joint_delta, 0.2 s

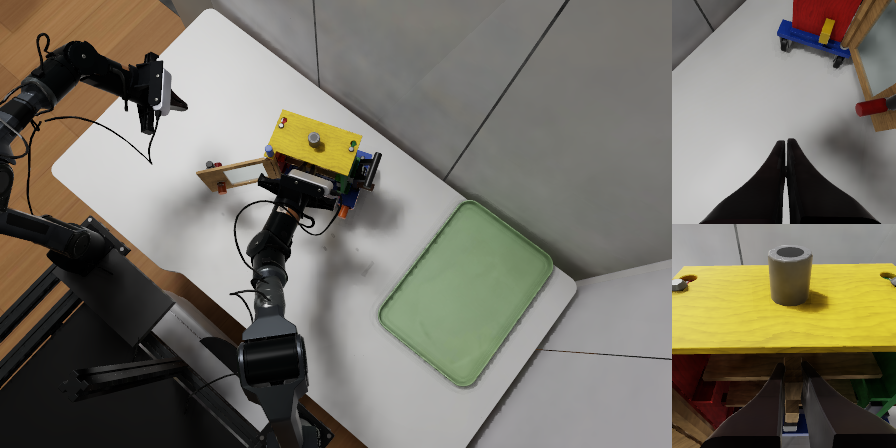R joints 47 118 -68 55 -32 -40, 432 28 169, 86 32 -40, 35 -94 0, 12. L joints 18 91 -64 -38 58 85, 353 305 220, 38 -43 -82, -75 -66 0, 3. Camera 204 -239 1191, 16 14 -98, 64 -77 0

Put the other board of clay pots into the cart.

R498503492503507498488 L500500500500500500499
